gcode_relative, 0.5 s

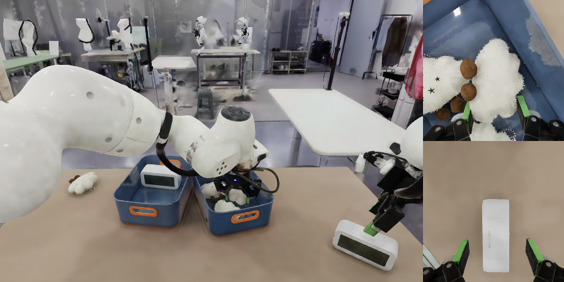R 396 -410 109, 20 27 -94, 80 -60 0, 76. L 582 -106 40, 33 -8 -94, -25 -97 0, 56. Camera -83 -17 554, 91 -1 -42, -1 -100 0

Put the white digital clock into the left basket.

T1 G91 G1 X-1.6 Y1.0 Z-54.8 A0.0 B-0.2 C-0.3 S82.8
T2 G91 G1 X9.7 Y35.7 Z65.6 A0.0 B0.0 C-0.3 S74.4
